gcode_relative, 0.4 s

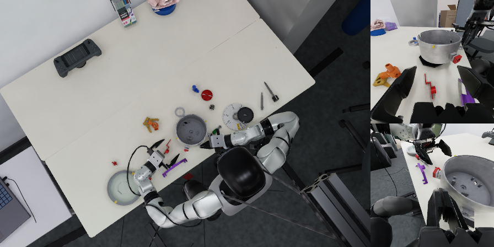R 187 13 78, 37 82 -43, 91 -41 0, 0. L 257 130 70, 18 -95 -26, -98 -19 1, 81. Camera 76 163 1440, 17 -10 -98, -56 -83 -1

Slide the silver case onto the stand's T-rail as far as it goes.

T1 G91 G1 X2.9 Y0.3 Z0.4
T2 G91 G1 X0.0 Y0.0 Z0.0 A0.0 B0.0 C0.0 S81.6
